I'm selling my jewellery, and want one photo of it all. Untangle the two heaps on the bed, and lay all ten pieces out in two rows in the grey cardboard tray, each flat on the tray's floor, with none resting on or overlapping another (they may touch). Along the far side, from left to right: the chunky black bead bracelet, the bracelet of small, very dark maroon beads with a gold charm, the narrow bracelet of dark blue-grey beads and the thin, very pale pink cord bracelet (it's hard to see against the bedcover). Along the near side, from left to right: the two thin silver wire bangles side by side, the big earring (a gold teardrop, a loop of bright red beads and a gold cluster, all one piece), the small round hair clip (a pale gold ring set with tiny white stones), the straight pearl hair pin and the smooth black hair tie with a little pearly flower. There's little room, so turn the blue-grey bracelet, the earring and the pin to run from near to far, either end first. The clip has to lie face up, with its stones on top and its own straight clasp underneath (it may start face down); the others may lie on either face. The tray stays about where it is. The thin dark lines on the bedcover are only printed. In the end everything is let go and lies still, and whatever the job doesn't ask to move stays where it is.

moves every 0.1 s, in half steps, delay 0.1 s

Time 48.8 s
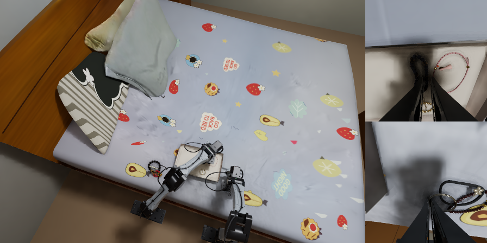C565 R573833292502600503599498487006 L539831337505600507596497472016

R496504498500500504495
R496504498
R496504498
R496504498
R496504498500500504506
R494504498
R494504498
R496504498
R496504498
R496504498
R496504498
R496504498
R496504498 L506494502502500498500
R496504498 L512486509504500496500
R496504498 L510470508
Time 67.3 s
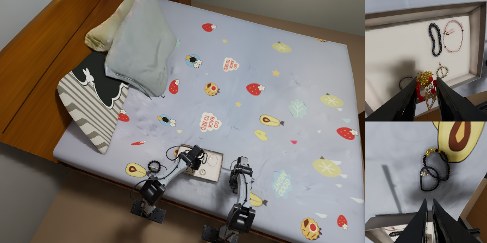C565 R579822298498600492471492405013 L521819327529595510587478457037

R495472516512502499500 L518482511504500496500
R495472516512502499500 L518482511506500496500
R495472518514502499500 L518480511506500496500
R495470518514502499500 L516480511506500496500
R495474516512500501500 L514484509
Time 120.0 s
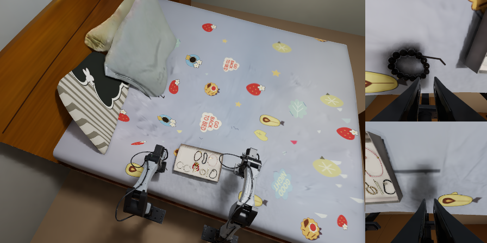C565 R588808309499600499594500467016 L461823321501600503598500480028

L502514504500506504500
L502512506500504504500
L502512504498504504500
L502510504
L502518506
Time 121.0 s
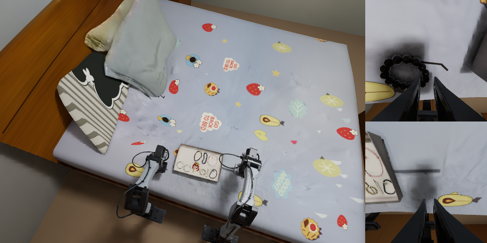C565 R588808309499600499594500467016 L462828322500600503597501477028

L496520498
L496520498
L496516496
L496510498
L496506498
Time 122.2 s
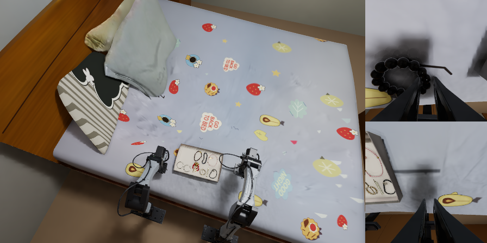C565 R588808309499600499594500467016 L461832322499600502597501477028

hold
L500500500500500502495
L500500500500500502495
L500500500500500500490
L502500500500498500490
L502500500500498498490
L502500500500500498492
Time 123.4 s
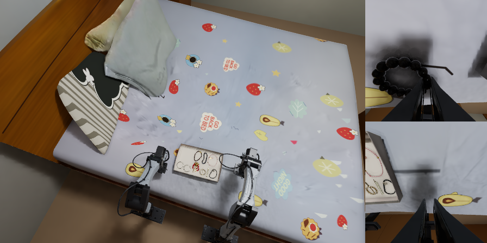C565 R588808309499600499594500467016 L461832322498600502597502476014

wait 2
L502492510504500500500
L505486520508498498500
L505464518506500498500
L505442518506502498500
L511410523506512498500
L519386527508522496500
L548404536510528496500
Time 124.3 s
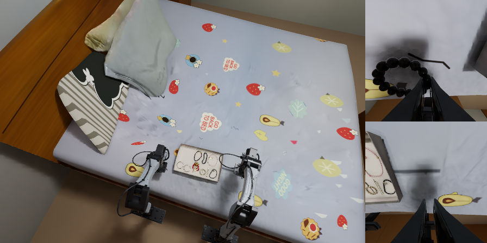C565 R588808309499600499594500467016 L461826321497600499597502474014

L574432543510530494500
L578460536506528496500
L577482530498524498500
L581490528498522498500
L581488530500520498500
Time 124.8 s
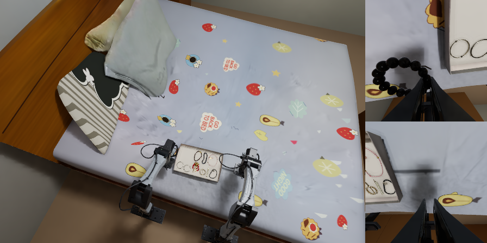C565 R588808309499600499594500467016 L474818327498600500590502457014

L583488530498520498500
L585488532498520498500
L581490532500518496500
L583490528498518496500
L581488528498518498500
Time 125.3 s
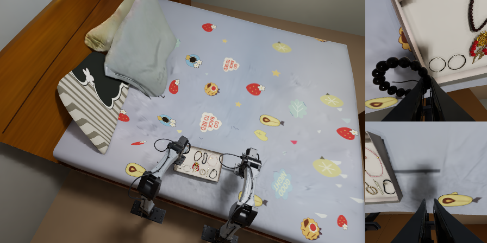C565 R588808309499600499594500467016 L490819332497600498583501445014

L579490530498518498500
L555490521500514496500
L545488518500512496500
L541484516500512496500
L545486518500512496500
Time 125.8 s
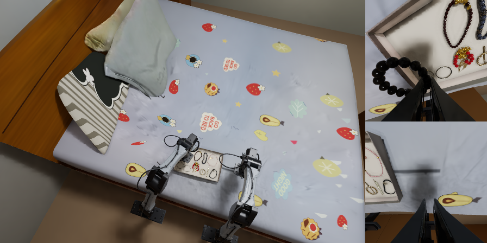C565 R588808309499600499594500467016 L502820336497600495578499437014

L541490512500512498500
L534490510500510498500
L530488509500508498500
L526486509502508496500
L526488511502508496500
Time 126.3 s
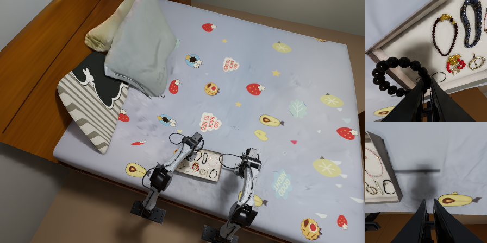C565 R588808309499600499594500467016 L508820338496600494574499433014

L528488509500508498500
L526488507500506498500
L518490505
L512488503
L510488502
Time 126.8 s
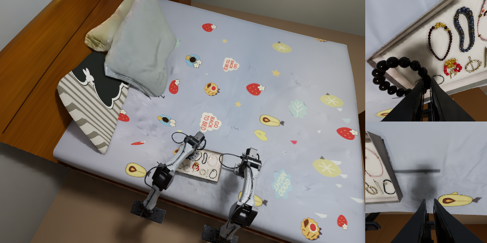C565 R588808309499600499594500467016 L510820339496600494573499431014

L510488502
L510488502
L508490502
L506494500
hold
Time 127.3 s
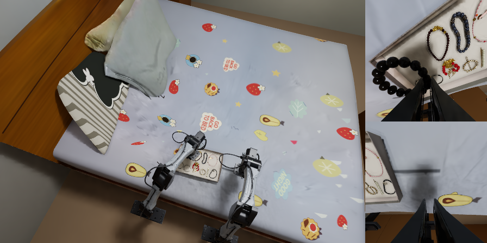C565 R588808309499600499594500467016 L511818339497600495572498431014

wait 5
L500520500504500504500
L500538498508500506500
L496542496506500508500
L486528489502498510500
L484512499504496508500
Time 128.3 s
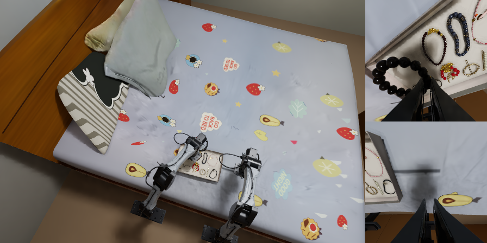C565 R588808309499600499594500467016 L514822339498600496570499429014

L484510501504496508500
L484510499502496506500
L484510499502496506500
L484510499502496506500
L488514499502496506500
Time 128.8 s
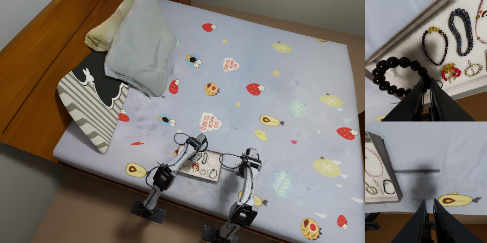C565 R588808309499600499594500467016 L513824338496600496570500429014

L492518502
L494522502
L496522500
L496520500
L496518500
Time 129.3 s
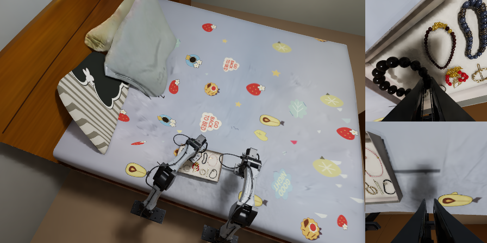C565 R588808309499600499594500467016 L512827339494600497571502430014

L496520498
L496522498
L496518498
L496514498
L496510498
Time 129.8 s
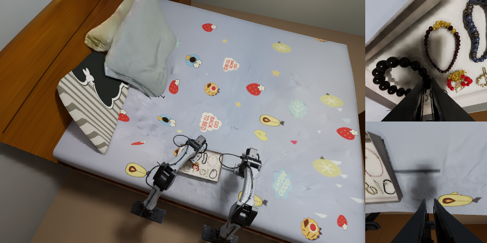C565 R588808309499600499594500467016 L512830339495600497571502430014

L496510498
L496508500
L498508500
L498506500
L498506500
L498506500
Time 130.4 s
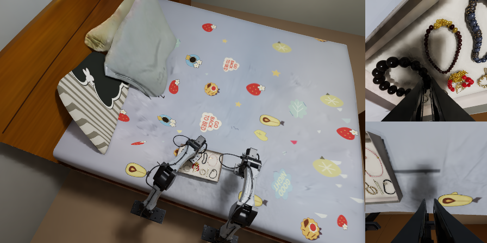C565 R588808309499600499594500467016 L512830339494600497571502430014

L498504500
hold
hold
hold
L500500500500500500514
L500500500500500500512
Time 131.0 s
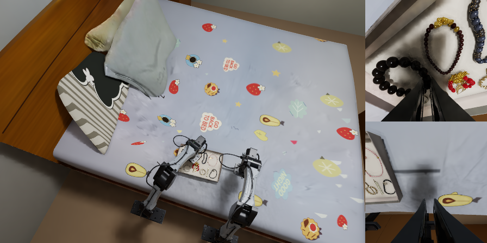C565 R588808309499600499594500467016 L512831338494600497571502430017

L500500500500500500507
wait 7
L506492506502500496500
L511486513506500494500
L511472513506500494500
L508458508
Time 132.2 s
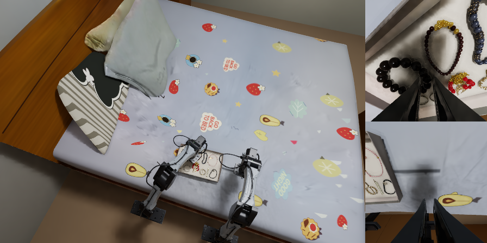C565 R588808309499600498594500467016 L512831339494600498571502430026

L508420508504496494500
L510384510506490492500
L497368514511486488500
L479370513511482486500
L450400508509482488500
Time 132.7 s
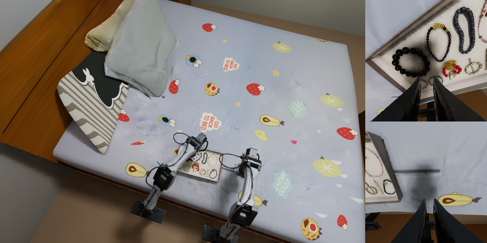C565 R588808309499600498594500467016 L511819338492600495574502433026

L433418511513482485500
L428438505511486486500
L424456497507490488500
L426470495504492490500
L430472493504496492500
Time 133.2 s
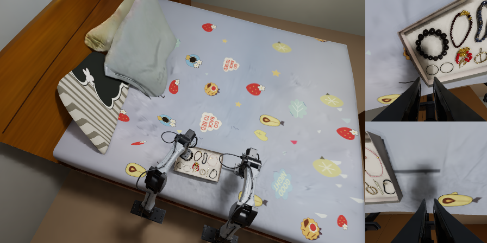C565 R588808309499600498594500467016 L496812339495600497582503443026

L454468494506500490500
L466468494506502490500
L470468495506502490500
L468470497506500490500
L472470497506502490500
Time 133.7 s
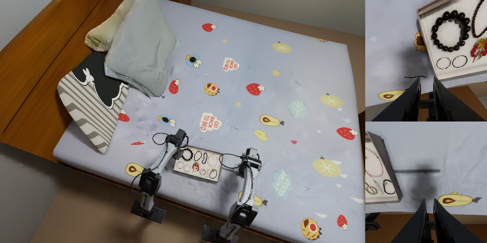C565 R588808309499600498594500467016 L485812339495600496585502447026

L480470497506502490500
L484470497506504490500
L486470497506502490500
L488470497506502490500
L488470497508502490500
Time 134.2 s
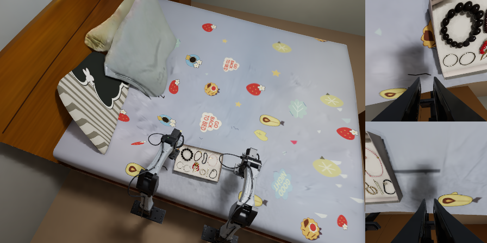C565 R588808309499600498594500467016 L479812338495600495586502449026

L492470498508504490500
L496470496506504490500
L502470498506504490500
L504472496506504490500
L504472496506504490500
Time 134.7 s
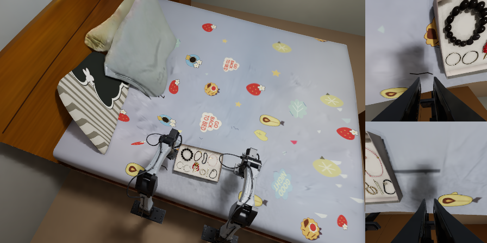C565 R588808309499600498594500467016 L477812338495600495586502449026

L504472496506504490500
L504474498506502492500
L504484500504502494500
L502496500
hold
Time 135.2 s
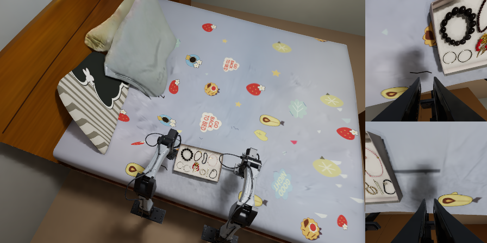C565 R588808309499600498594500467016 L478808338499600499585500448026

hold
hold
hold
hold
hold
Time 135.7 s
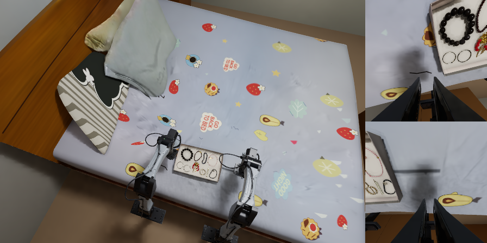C565 R588808309499600498594500467016 L478808338500600499585499448026

hold
hold
hold
hold
hold
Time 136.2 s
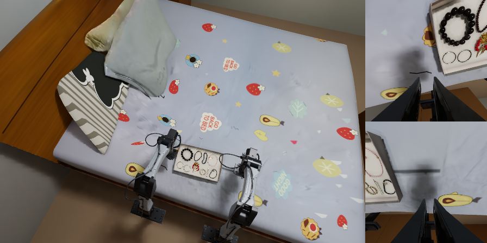C565 R588808309499600498594500467016 L478808338500600499585499448026

hold
hold
hold
hold
hold
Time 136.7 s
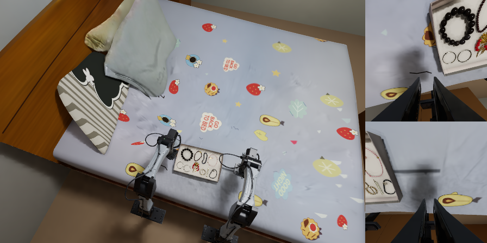C565 R588808309499600498594500467016 L478808338500600499585499448026

done
